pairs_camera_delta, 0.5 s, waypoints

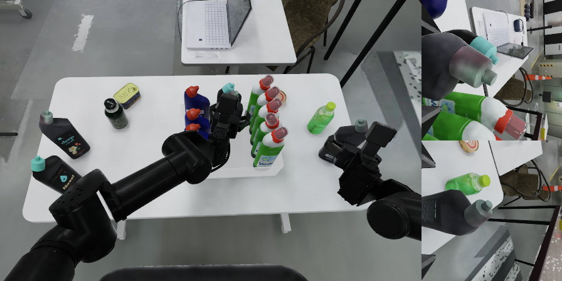R 413 12 758, 36 -40 84, 89 41 -19, 104. L 70 -102 846, 27 -56 78, 95 27 -13, 89. Camera 851, 2 -47 -88

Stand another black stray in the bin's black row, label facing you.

R: position x=+22 y=-25 z=+52 rotation rx=-0.4 ry=+0.7 rz=+1.0 grip=+1 | L: position x=-13 y=+30 z=-45 rotation rx=-0.3 ry=-0.5 rz=-0.1 grip=-1
